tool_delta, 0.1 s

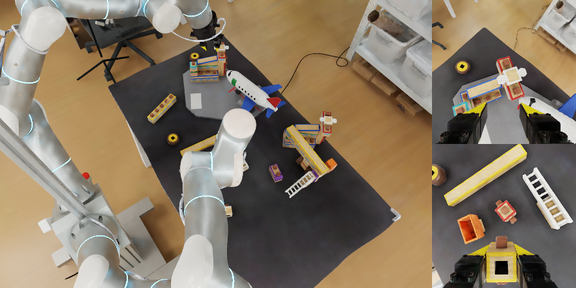R 12 1178 568, -16 98 8, 99 16 -3, 31. L -15 1039 1067, 23 95 19, 94 -16 -30, 44. Camera 1260, 0 87 50, 100 0 0

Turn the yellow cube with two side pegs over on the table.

R561478487521511528469 L475464493473477506499
